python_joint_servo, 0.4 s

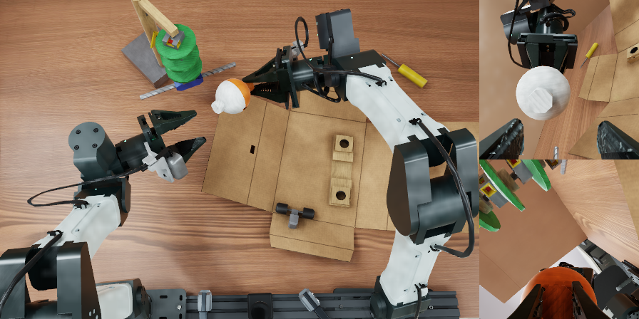R joints 15 117 88 -25 -70 71, 407 13 188, -3 97 -25, -55 -23 -80, 21. L joints 4 83 26 49 70 60, 314 114 202, 43 -90 -8, -57 -20 -79, 45. Camera 20 2 890, 32 4 -95, -1 -100 -5
right.servo_j([0.257, 2.044, 1.531, -0.445, -1.218, 1.245])
right.gripper.move(0.021)
left.servo_j([0.067, 1.447, 0.449, 0.850, 1.216, 1.042])
left.gripper.move(0.045)

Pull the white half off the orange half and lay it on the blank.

right.gripper.move(0.000)
left.servo_j([0.051, 1.492, 0.498, 0.913, 1.178, 0.999])
